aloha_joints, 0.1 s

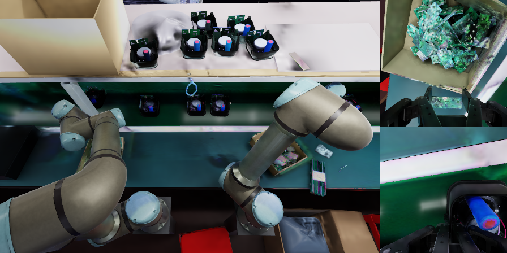R joints 41 -64 110 -152 -78 -37, 557 -572 55, 34 -5 -94, 16 99 0, 4. L joints 114 -95 127 -115 -107 96, 306 428 125, 1 -32 -95, 94 32 -10, 56. Camera -126 37 1038, 50 2 -86, 2 -100 -2
[1.991, -1.650, 2.214, -2.007, -1.875, 1.684, 0.64, 0.721, -1.118, 1.916, -2.651, -1.359, -0.646, 0.05]

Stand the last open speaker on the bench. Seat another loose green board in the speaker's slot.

[1.968, -1.668, 2.239, -2.028, -1.901, 1.488, 0.62, 0.739, -1.137, 1.951, -2.668, -1.363, -0.631, 0.00]
